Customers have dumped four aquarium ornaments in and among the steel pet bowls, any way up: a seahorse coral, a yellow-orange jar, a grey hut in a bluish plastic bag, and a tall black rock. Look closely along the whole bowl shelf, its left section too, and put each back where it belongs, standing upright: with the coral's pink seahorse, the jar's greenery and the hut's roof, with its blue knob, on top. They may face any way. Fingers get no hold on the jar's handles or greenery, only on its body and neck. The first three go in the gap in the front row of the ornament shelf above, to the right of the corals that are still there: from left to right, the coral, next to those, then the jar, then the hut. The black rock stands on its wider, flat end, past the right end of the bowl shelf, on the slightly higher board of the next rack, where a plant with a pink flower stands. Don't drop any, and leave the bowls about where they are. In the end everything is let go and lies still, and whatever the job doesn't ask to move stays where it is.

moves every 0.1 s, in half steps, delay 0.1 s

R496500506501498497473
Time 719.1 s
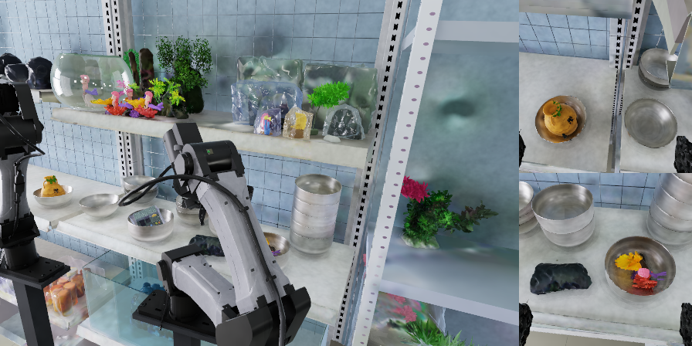C518 R488573412523554581596502472094 L335551481523554581596503471094

R490500514503498497473
R489520523496502489486
R490542531488508479500
R496552531483512476500
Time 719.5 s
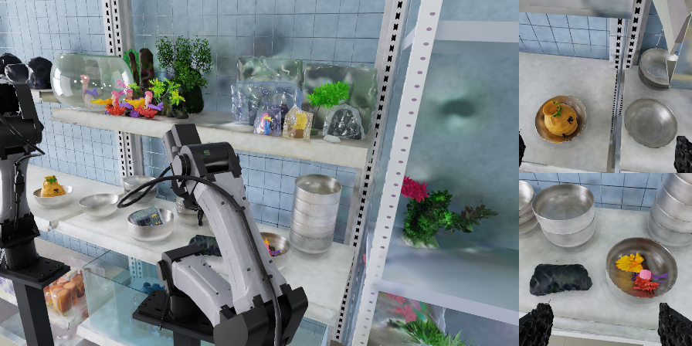C518 R487578414529556578595495468068 L335551481523554581596503471094

R499550532483512476500
R498538535484506480500
R500534534486506484500
R498528547488500485500
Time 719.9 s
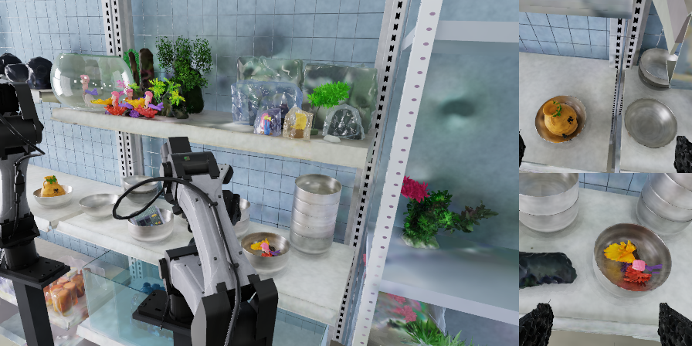C518 R487585417537560571592483466068 L335551481523554581596503471094

R492524560490492484500
R492534573482476485500
R487544581473458484500
R503540569480456486500
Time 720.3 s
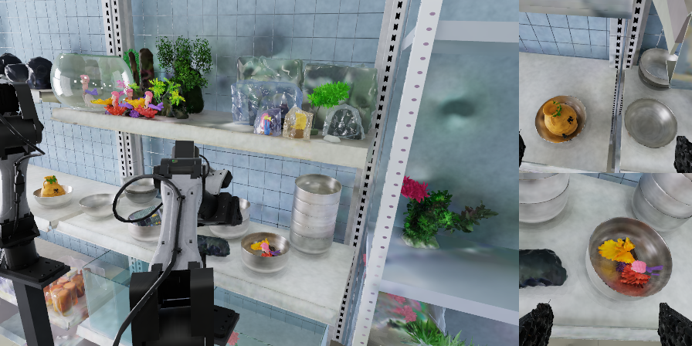C518 R489592423544566561590472466068 L335551481523554581596503471094

R503526561492446490500
R505508556507440491500
R504498554515436488500
R507496555517428488500
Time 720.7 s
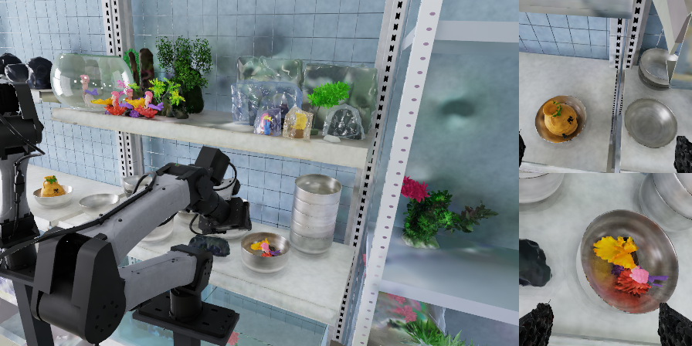C518 R496598428537568563593468481068 L335551481523554581596503471094

R511494554519424487500
R529502540512434493500
R541508530509442497500
R537506527508450499500
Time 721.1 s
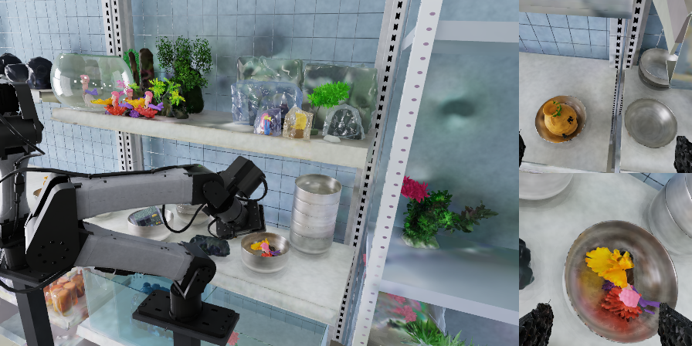C518 R503603429523571567596472497068 L335551481523554581596503471094

R535492528511458496500
R527472528514466491500
R523470523514476491500
R513472519514484491500
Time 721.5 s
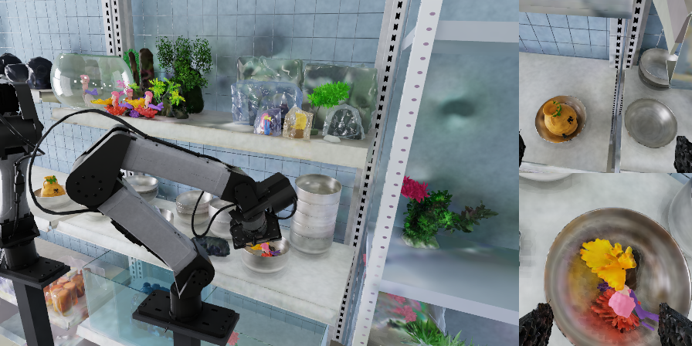C518 R507606431510573568596476511068 L335551481523554581596503471094

R505476515512490493500
R500476513511492496500
R500478513510494499500
R500478511510494499500
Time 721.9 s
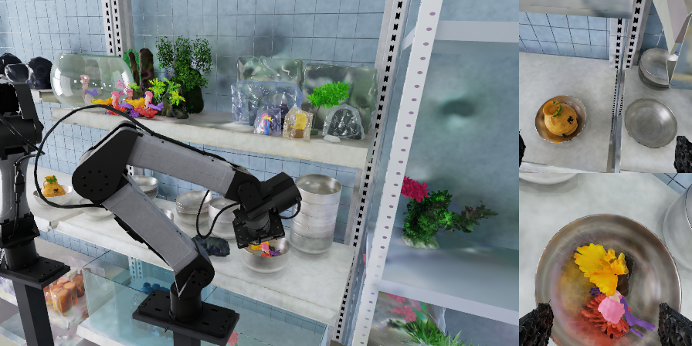C518 R508605431510572569596474513068 L335551481523554581596503471094

R500480511510496499500
R501482508508496499500
R500488506
R501492504
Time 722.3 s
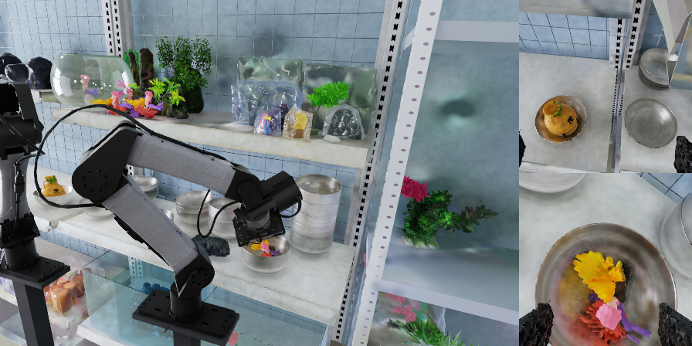C518 R508603432509569572595473514068 L335551481523554581596503471094

hold
hold
hold
hold
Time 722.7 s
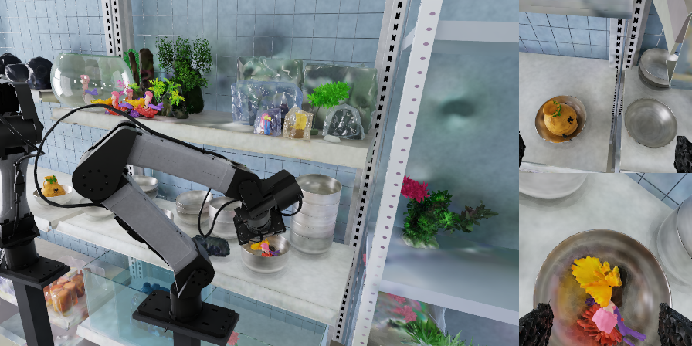C518 R508603433509568573595473515068 L335551481523554581596503471094

R508500504500498494500
R517496507502496487500
R523512517497490480500
R528530524492484477500
R517550536485482486500
R507564542477482495500
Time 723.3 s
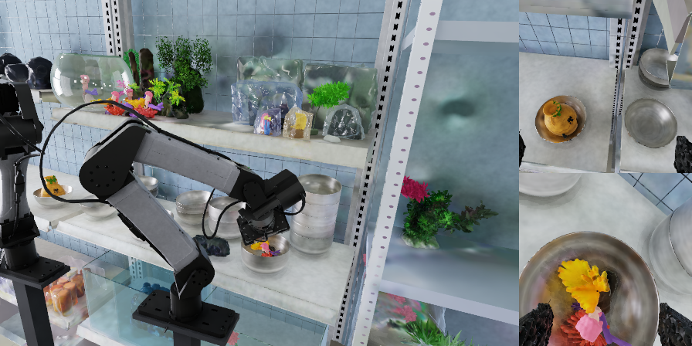C518 R511605436508568572592467521068 L335551481523554581596503471094

R499562539477488500500
R501550532480496499500
R509536524484502497500
R512532521484506497500
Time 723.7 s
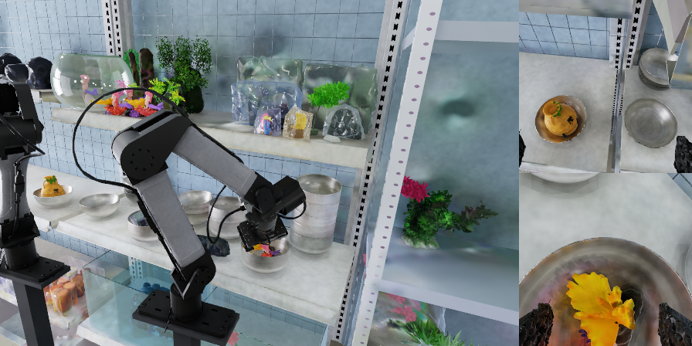C518 R508614442498576565590473533068 L335551481523554581596503471094

R511530517485506499500
R504532516485506501500
R500528511486504503500
R496526506488504502500
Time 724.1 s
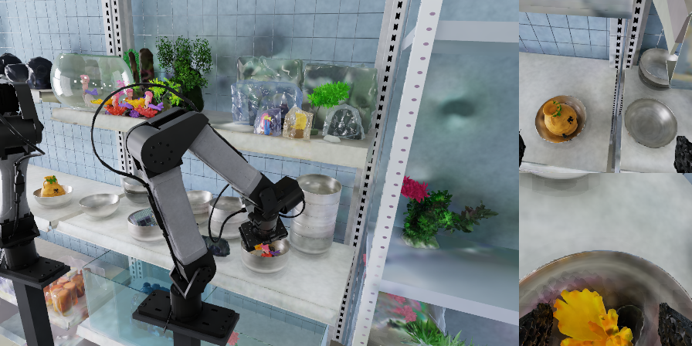C518 R509617446497578562590475535068 L335551481523554581596503471094

R497520499490504501500
R496516495490506501500
R497516492490506501500
R495516493490504501500
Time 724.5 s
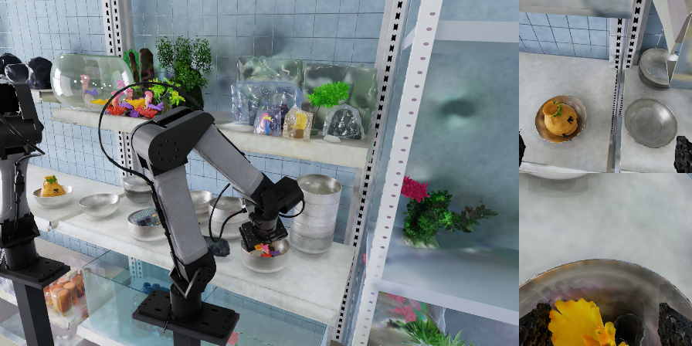C518 R509618446497579562590476535068 L335551481523554581596503471094

R495514493492504501500
R495514493492504501500
R495514493492504501500
R495512493494504502500
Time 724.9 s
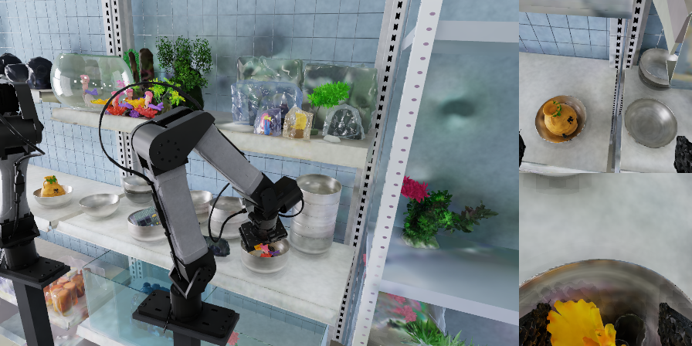C518 R509619446498580560591476535068 L335551481523554581596503471094

R496510495496502501460
R496508495497502503460
R496506495499500503460
R496506495499500503462
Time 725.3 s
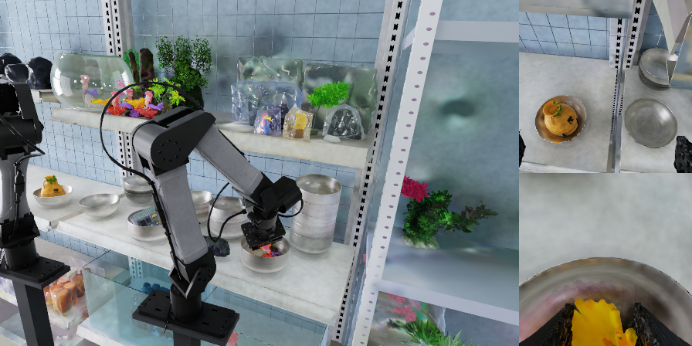C518 R509619446499581559591476534039 L335551481523554581596503471094

R496506495499500503462
R496504495499500503462
R494502496
R493500498501498502490
R487484500509496501490
R485470501517496500490
R484440502528494496490
